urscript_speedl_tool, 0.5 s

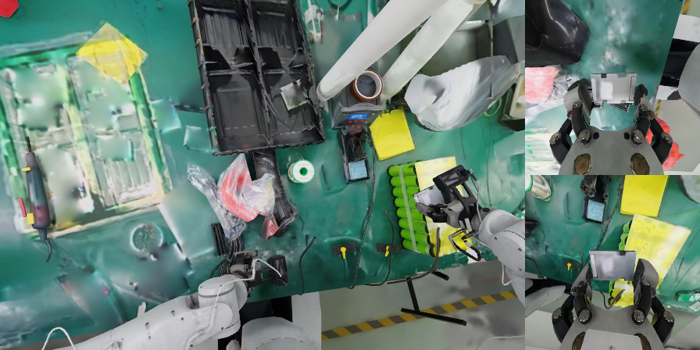R 572 757 -44, -14 94 30, 91 0 41, 75. L 114 890 -236, 39 92 7, 16 0 -99, 76. Camera 965, 16 99 2, 99 -16 0

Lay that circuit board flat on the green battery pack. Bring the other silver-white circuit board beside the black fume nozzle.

speedl(in_tool([-0.009, 0.119, 0.020, -0.11, 0.00, 0.28]), a=5) # right
rq_move(180) # right
speedl(in_tool([0.097, 0.033, 0.077, -0.05, 0.01, 0.10]), a=5) # left
rq_move(179) # left
